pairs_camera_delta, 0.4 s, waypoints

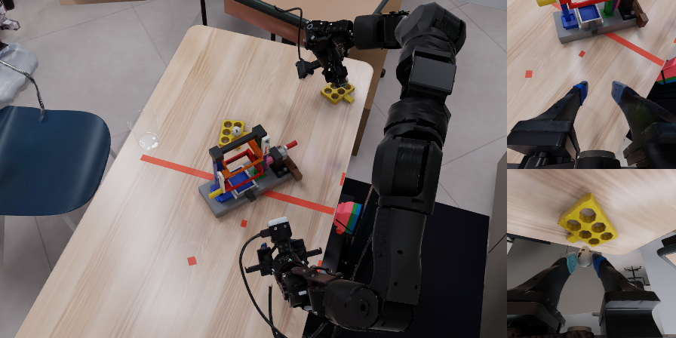R 252 -253 1457, 48 45 76, -8 -83 55, 24. L 48 170 1148, -20 -27 94, 96 -23 14, 35. Camera 1151, 0 -54 -84

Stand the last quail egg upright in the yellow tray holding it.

R: position x=-2 y=+8 z=+9 rotation rx=-0.3 ry=+0.8 rz=-1.1 grip=-4 | L: position x=+0 y=+0 z=+0 rotation rx=+0.0 ry=+0.1 rz=+0.0 grip=+1
